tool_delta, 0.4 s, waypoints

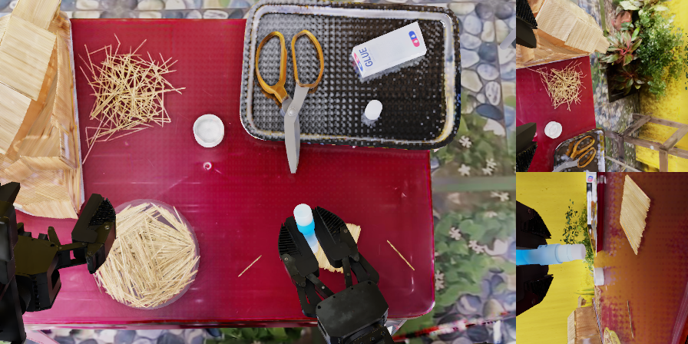R 57 1005 170, -41 28 87, -91 -1 -42, 15. L -224 873 190, 12 61 78, 99 -1 -15, 82. Camera 1108, 0 97 23, 100 0 0

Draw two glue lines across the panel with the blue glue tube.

R530500506501500499485
